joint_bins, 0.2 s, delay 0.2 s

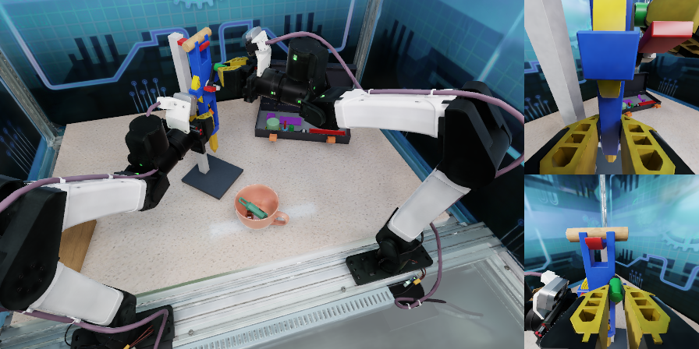R joints 34 83 61 26 -17 1, 368 -4 363, 64 77 5, 77 -64 0, 16. L joints -31 81 37 45 8 -1, 361 57 261, 77 -64 0, -64 -77 -1, 22. Camera -225 73 694, 64 -17 -75, -26 -96 0

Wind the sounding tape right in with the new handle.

129 129 125 132 129 128 0 128 128 128 128 128 128 0
